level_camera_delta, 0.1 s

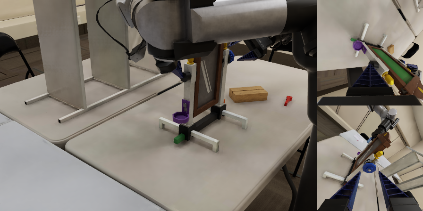R 272 393 1199, -76 16 -63, -54 -70 47, 55. L 65 396 983, 34 86 37, 19 -45 87, 0. Camera 640, 0 45 89, 100 0 0

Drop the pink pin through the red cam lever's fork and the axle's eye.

R500500500500500500501 L493500492500499500532
